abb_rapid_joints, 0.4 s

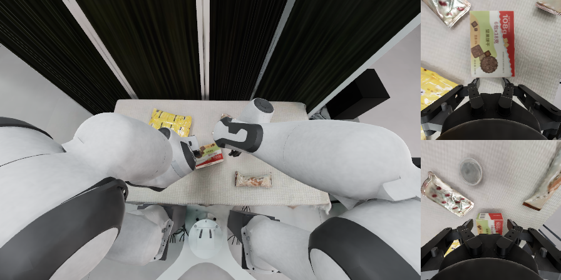R joints -14 -1 37 -153 30 149 21, 371 -67 104, -9 23 -97, -94 -35 0, 85. L joints -9 3 -23 -165 -66 173 58, 308 115 42, 6 -19 -98, -93 -36 1, 55. Camera 96 4 849, 37 2 -93, 9 -100 1
T_ROB_R: MoveAbsJ [-14.5,-0.7,37.4,-152.8,30.0,149.4,21.2], vmax, fine, tool0;
T_ROB_R: g_MoveTo 84.7;
T_ROB_L: MoveAbsJ [-9.0,3.2,-22.7,-165.3,-66.3,173.4,58.3], vmax, fine, tool0;
T_ROB_L: g_MoveTo 54.7;

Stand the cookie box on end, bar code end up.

T_ROB_R: g_MoveTo 84.5;
T_ROB_L: MoveAbsJ [-8.0,3.6,-23.2,-164.7,-66.7,173.3,59.6], vmax, fine, tool0;
